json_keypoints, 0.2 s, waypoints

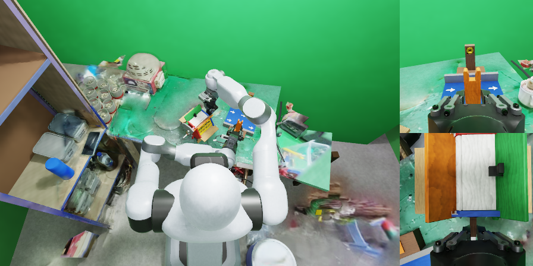R 620 -51 96, -7 7 -99, 71 70 0, 12. L 527 -222 124, 85 -38 -37, -42 -91 -2, 30. Camera -128 30 1247, 48 -2 -88, -2 -100 1
{"right": {"points": [628.3, -59.7, 215.3, 608.3, -62.5, 96.0, 631.1, -40.1, 95.9]}, "left": {"points": [425.9, -177.0, 168.7, 517.2, -244.9, 123.2, 537.8, -199.9, 124.2]}}

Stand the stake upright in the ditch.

{"right": {"points": [629.4, -59.7, 215.3, 612.5, -58.5, 96.0, 626.7, -44.4, 95.9]}, "left": {"points": [425.3, -175.9, 156.6, 519.4, -237.6, 110.9, 534.4, -204.4, 111.6]}}
